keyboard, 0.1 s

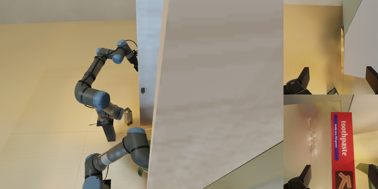R 454 1166 385, 1 91 -42, -100 0 -2, 88. L -14 875 1078, 48 87 2, 11 -4 -99, 87. Camera 1739, 0 75 66, 100 0 0

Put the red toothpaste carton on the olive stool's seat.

R> a3 f18 s7
